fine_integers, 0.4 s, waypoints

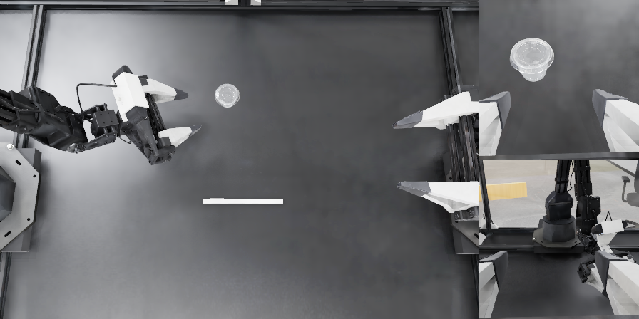R -4 -183 326, 0 100 7, 100 0 2, 65. L 153 101 65, 35 -84 -41, -92 -38 0, 62. Camera -151 7 812, 28 0 -96, 0 -100 0
-424,-18330,32626,-11452,-11775,-12544,6545,15256,10097,6452,18541,-12374,12002,6188

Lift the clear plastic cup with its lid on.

-424,-18330,32629,-11452,-11774,-12544,6545,16630,8981,4865,18576,-12154,12207,6070
